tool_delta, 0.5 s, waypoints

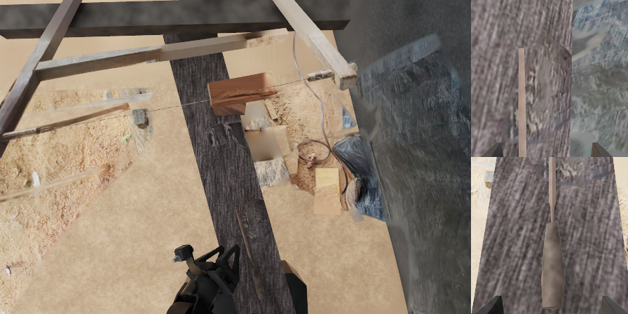R 78 667 -324, -21 68 70, 96 0 29, 56. L -12 659 -173, 45 67 58, 71 -67 22, 49. Camera 751, 1 100 7, 100 -1 0

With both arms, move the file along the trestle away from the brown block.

done
